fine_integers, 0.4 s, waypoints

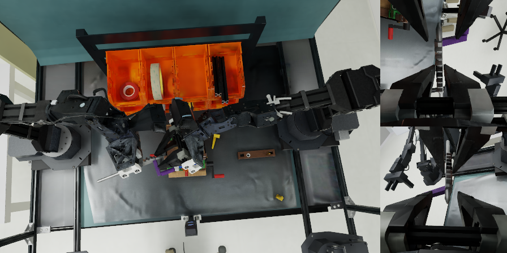R -122 62 370, -37 86 -35, 87 19 -44, 35. L -129 119 374, -44 -23 -87, -86 -19 48, 10. Camera -198 -10 1043, 22 -1 -98, -8 -100 0
-12220,6249,36989,-14440,-13225,-4435,3492,-12865,11933,37360,20964,-16335,-2941,1013

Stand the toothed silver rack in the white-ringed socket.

-11976,6395,37082,-14336,-13273,-4481,3462,-12841,11896,37364,20828,-16481,-2928,0
